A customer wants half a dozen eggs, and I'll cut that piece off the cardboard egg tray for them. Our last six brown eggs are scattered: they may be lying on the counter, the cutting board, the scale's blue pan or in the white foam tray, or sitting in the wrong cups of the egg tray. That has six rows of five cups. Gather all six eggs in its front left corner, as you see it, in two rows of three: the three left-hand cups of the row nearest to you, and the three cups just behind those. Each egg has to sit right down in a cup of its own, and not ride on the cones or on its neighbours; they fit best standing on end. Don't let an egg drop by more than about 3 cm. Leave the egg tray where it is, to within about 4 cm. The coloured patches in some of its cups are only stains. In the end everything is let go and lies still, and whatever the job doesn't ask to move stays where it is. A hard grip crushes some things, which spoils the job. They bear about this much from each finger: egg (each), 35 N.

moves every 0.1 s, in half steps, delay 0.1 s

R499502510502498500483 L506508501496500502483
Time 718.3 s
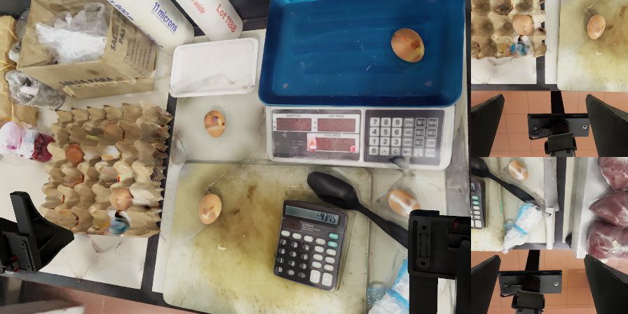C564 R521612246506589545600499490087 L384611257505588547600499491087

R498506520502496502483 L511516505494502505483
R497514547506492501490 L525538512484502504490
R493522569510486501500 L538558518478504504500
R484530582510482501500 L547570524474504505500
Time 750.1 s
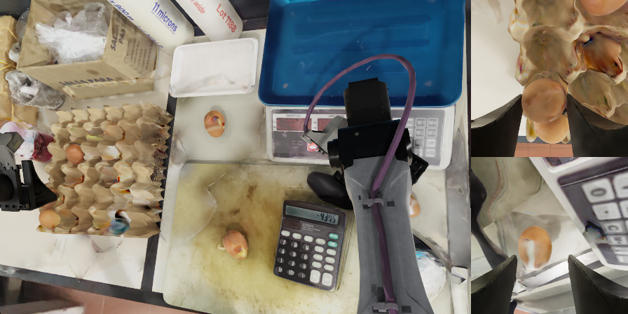C564 R504680274501600503566497575052 L323665279502594535600501494045

R502532482 L500514498
R502526482494500499500 L500508500
R502520482494500501500
R502518482494500501500
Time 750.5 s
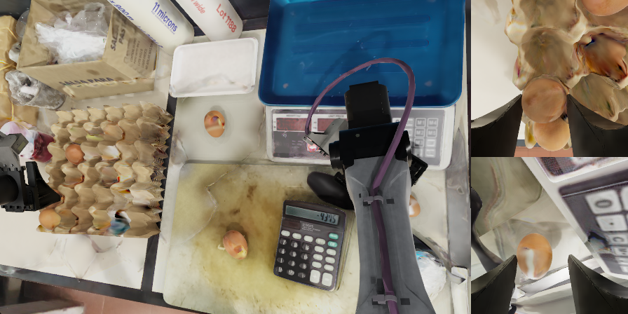C564 R504682274501600503566497575052 L323667279502594535600500494045

R502516482494500499500
R500516482
R502516484
R503512486
R501506492
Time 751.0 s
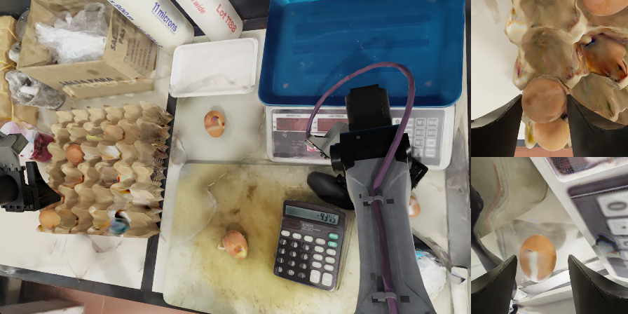C564 R504684272501600501566499576052 L323667279502594535600500494045

R500502496
hold
hold
R500500500500500500476 L500498500500500502514
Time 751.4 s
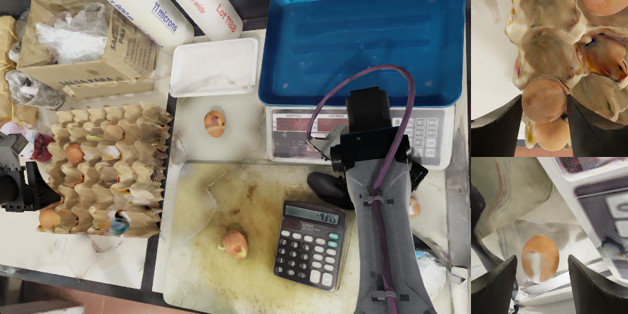C564 R504684272501600500566499576052 L323667279502594535600500494045

R500500500500500500476 L500498500500500500508
R500500500500500500486 L500500498498500500505
R500500500500500500491
R500500500500500500491
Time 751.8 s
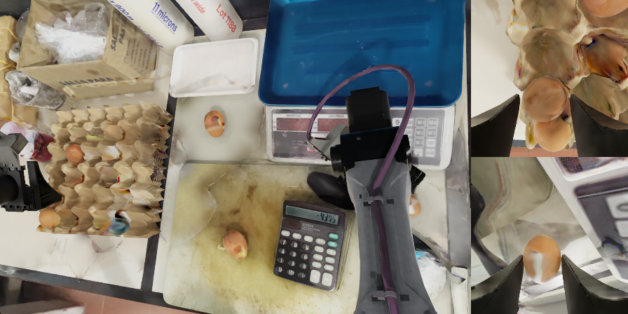C564 R504684272501600500566499576039 L323667279501594535600501494053

R500500500500500500491
hold
R499476510502500504490 L495480507502500502500
R498454520505500506490 L491462511506500501500
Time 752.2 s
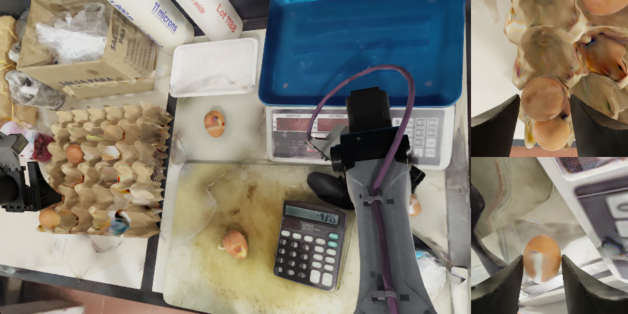C564 R504684272501600500566499576039 L324667278503594534600500494053

R496432524507500505490 L487442515506500503500
R497416530511500505490 L488430517508500503500
R490408523513498509490 L494426525508500503500
R486398521518496514490 L503426534508500503500
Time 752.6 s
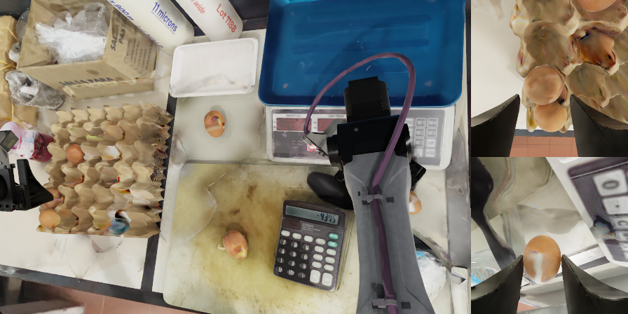C564 R504676272501600497566501576039 L323658279502594534600500494053

R460398520526494520490 L519440554508500503500
R436398520533490525490 L533454569508498501500
R429404517533490527490 L543468572506500501500
R412418509529488527490 L547486572508498501505
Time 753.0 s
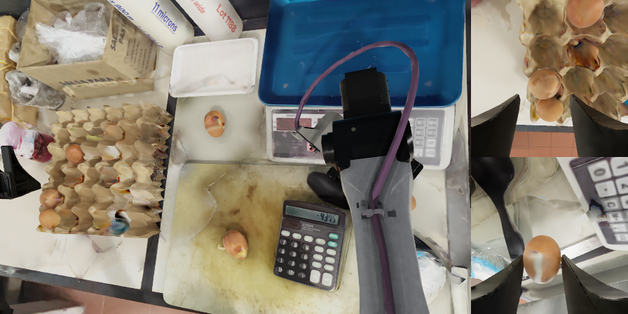C564 R499667273493600505564501577039 L327651287503593536600500492053

R402434506525490528490 L541496568512496501505
R395442498523490528490 L541500570516494500500
R419452494516494522490 L531500551512494499500
R421452492516496522490 L530512535510496497500
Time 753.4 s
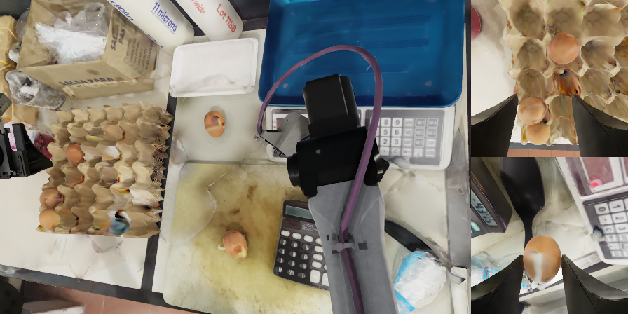C564 R486662274482598513558499581039 L332650297501590543600502493057

R415450492517496524490 L527524525512496497500
R401448490519494526490 L530528523514498495500
R419450490514496523490 L533502513512500495500
R420450488512496523490 L529474511514500497500
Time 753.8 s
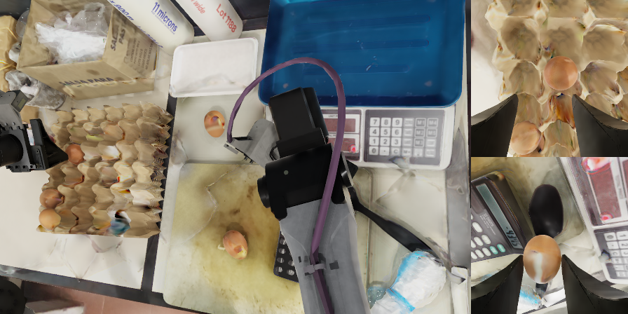C564 R474660274474595518555499584039 L333661300502590544600500495057

R417452490515498525490 L521462510514500501500
R401450490517496528490 L519464508514500501500
R420450486512496523490 L519466506512502501500
R422448488513496525490 L519464506510502501500
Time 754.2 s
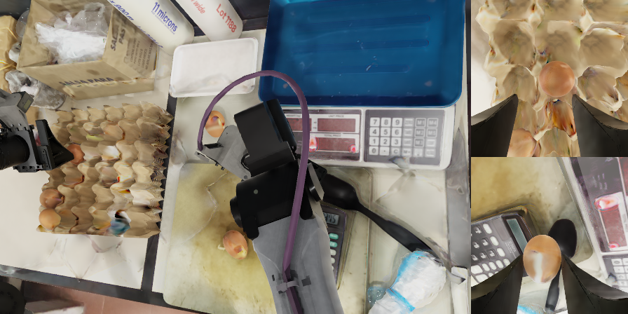C564 R462658274466591523553499585039 L334663301502589546600500495057

R417448494515496527490 L519458508512502501500
R401446494517494530490 L517456508512502501500
R422450486511494525490 L517456508512502501500
R424450485511494527490 L517456508510502501500
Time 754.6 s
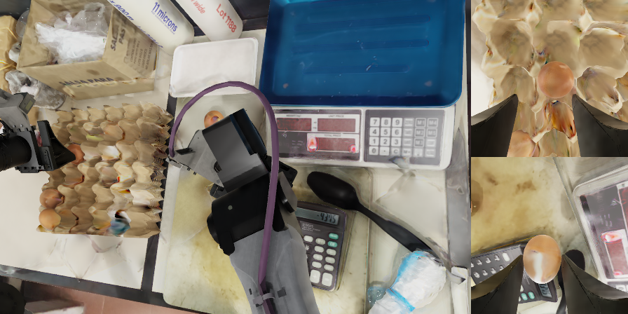C564 R450657275457586527550498587039 L334662301502589546600500495057

R419448492513494529490 L515460507510502501500
R403446492515492533490 L511476505506500501500
R422450484509494527490 L504492502
R424456481507494525490 L500506498
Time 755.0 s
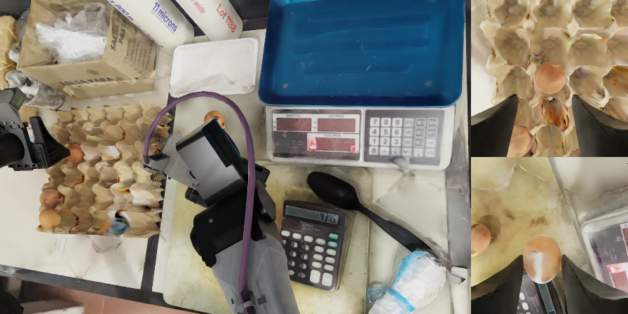C564 R438655276447579531548497588039 L336656302502586551600501494057

R418458484509494527490 L500510498
R402458486511492529490 L498508498
R426468479504492524490 L498508500
R428474479500492522490 L498506500
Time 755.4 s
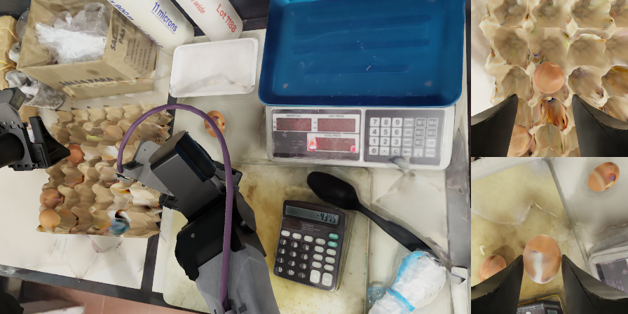C564 R426651276438570535545496589038 L336656302502586551600501495057

R422482480500494522490 L498506500
R403484479502492524490 L498506500
R425494475498492516490 L498506500
R429500475495492515490 L498506500
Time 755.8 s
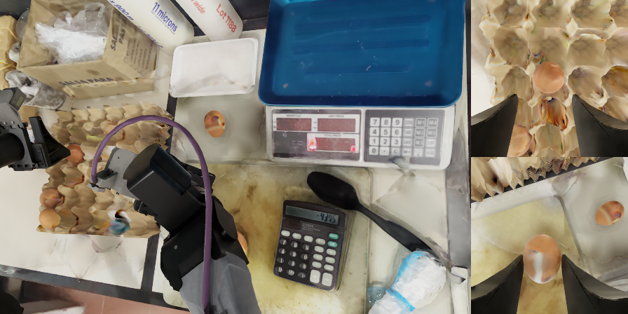C564 R414650275430562535542496591038 L336656302502586551600501495057

R422494482500492516490 L498506500
R406490481502492520490 L498506500
R424486479500492516490 L498506500
R424478483502494518490 L498506500
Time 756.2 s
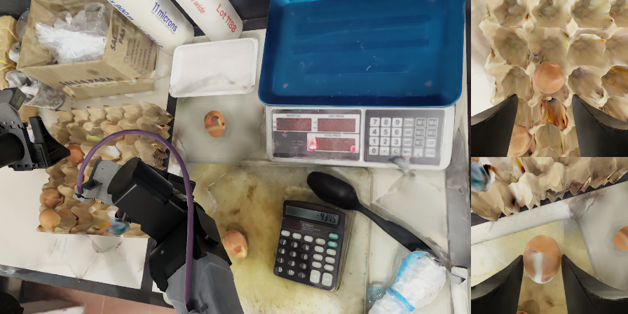C564 R403653272426558533539498592038 L336656302502586551600501495057

R417468492504494520490 L498506500
R401464490506494523490 L498504500
R421464490504494518490 L500504500
R421462490504496518490 L500504500
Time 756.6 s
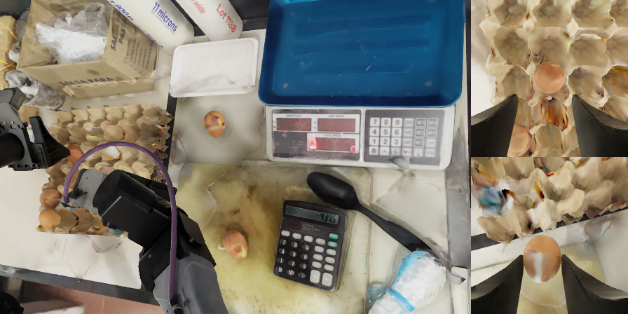C564 R392655270421553531536499593038 L336656302502586551600501495057

R413456495506496521490 L500504500
R399456494508494523490 L500504500
R421462490506494518490
R423464490504496518490
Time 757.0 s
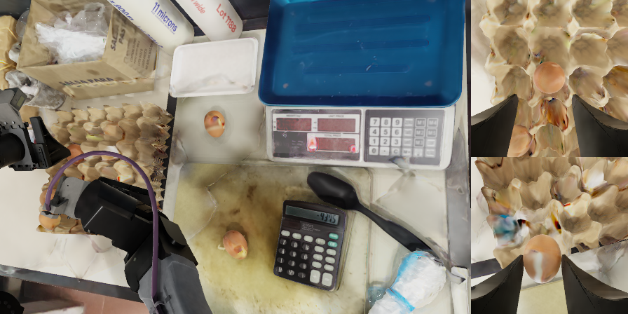C564 R380655269417547529533499595038 L336657302502586550600501495057

R415458494506496521490
R399456492508494523490
R422462488506496518490
R422464486504496518490
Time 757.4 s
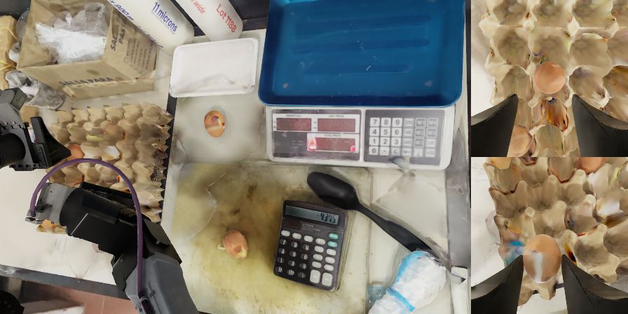C564 R368656268413541528530499595038 L336657302502586550600501495057

R415460490504496520490
R407456491506494523490
R424462487504496520490
R434466486504496516490
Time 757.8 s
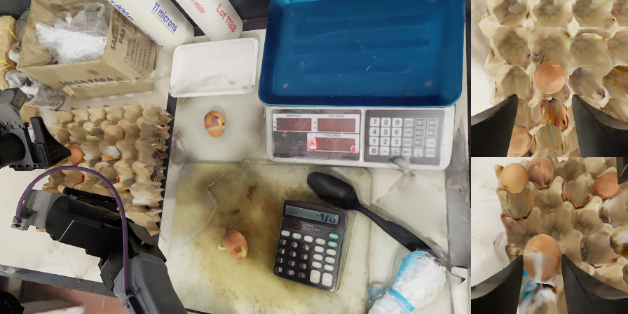C564 R357656267410535526527499596038 L336657302502586550600501495057

R441462490504496516490
R443458494504496516490
R451460491503498514490
R457460490503498514490
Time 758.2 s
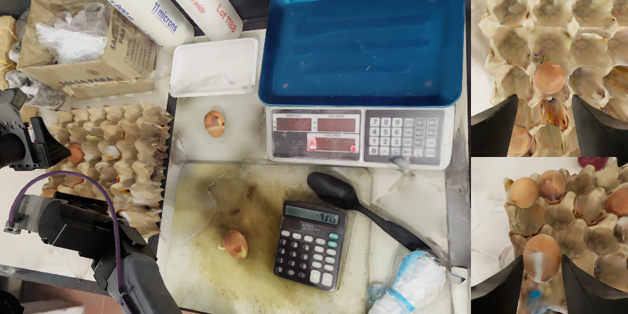C564 R350657266408532524526500597038 L336657302502586550600501495057

R461462490503498512490
R467460493503498512490
R473464495503498512490
R479470494501500510490
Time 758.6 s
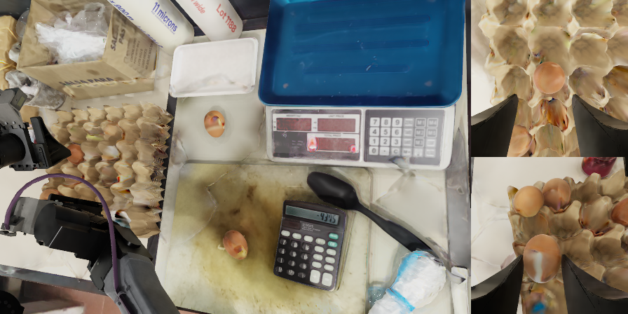C564 R348658266408530524525500597038 L336657302502586550600501495057

R479476494501500510490
R479476492501498510490
R481474492503498508490
R483472492501498508490
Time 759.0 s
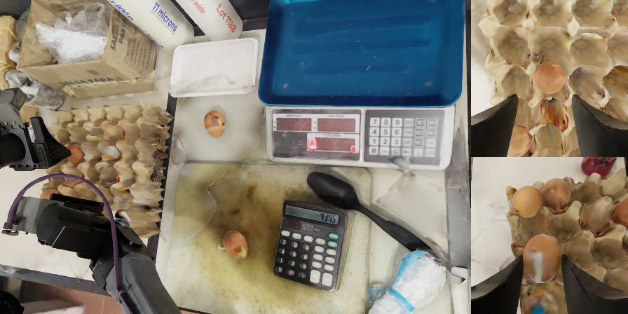C564 R347659266408530524525500597038 L336657302502586550600501495057

R483468492503498508490
R483466492503498508490
R483466492503498508490
R483468492503498508490
R489476495501500506490
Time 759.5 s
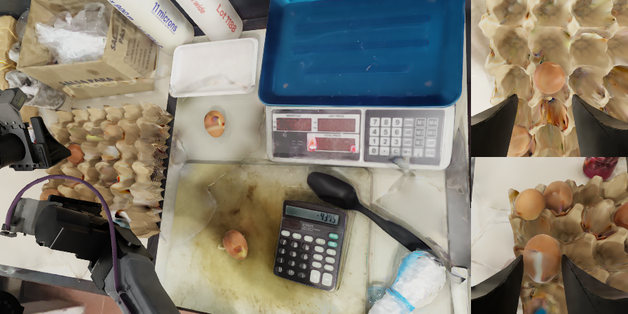C564 R345657265407528524524499597038 L336657302502586550600501495057

R496486498
R500494502
R500496504
R500496504
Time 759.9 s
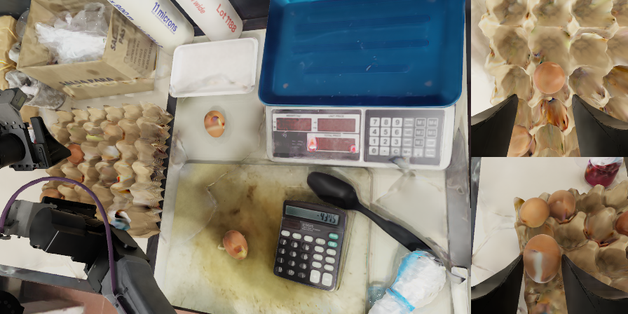C564 R345655264406526523524500597038 L336657302502586550600501495057

hold
hold
hold
R506514499
R508524497
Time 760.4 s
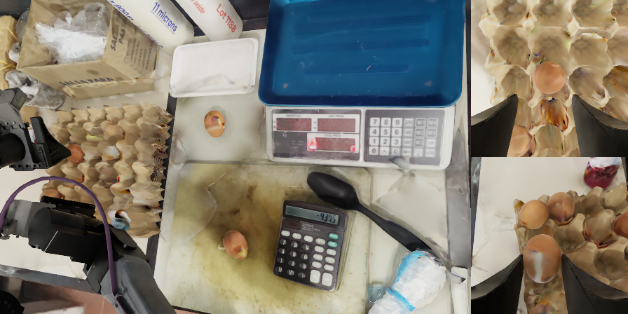C564 R344654265406525524525500597038 L336657302502586550600501495057

R512538495
R515548492495500492490
R514544495495500492490
R512538497
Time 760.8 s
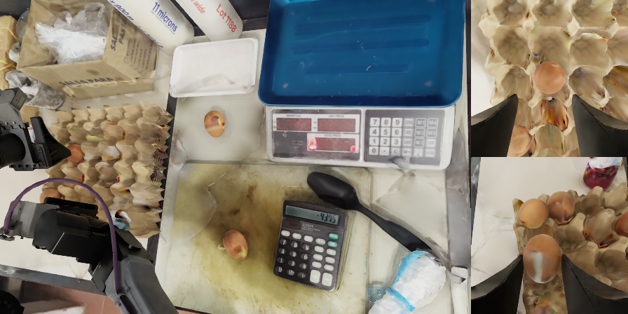C564 R344656265406524524525499597038 L336657302502586550600501495057

R512542497
R512550495495500492490
R512552497495500492490
R512554497495500492490
